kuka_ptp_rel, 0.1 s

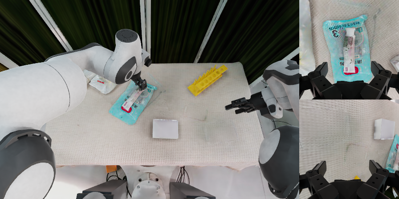R joints 1 22 -32 -120 41 108 78, 467 -396 130, -8 57 -82, 0 82 57, 85. L joints 19 22 -35 -116 17 132 -35, 577 95 161, 0 1 -100, -60 -80 0, 85. Camera 194 11 884, 38 0 -92, 4 -100 1

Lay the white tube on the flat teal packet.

END
